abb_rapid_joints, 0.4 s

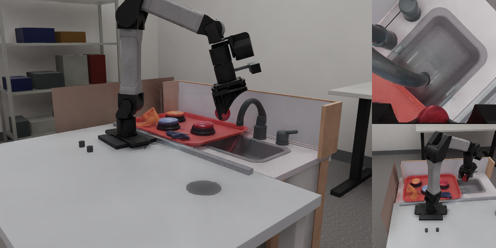R joints -49 92 70 -52 -2 -8, 200 -231 166, 20 -19 -96, -66 -75 1, 33. Camera -471 -969 383, 57 78 -24, 81 -59 0
MoveAbsJ [-49.2,92.2,70.2,-51.8,-2.0,-7.5], vmax, fine, tool0;
g_MoveTo 33.4;

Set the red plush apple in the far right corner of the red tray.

MoveAbsJ [-38.5,85.8,61.2,-41.1,-6.4,-14.0], vmax, fine, tool0;
g_MoveTo 27.7;
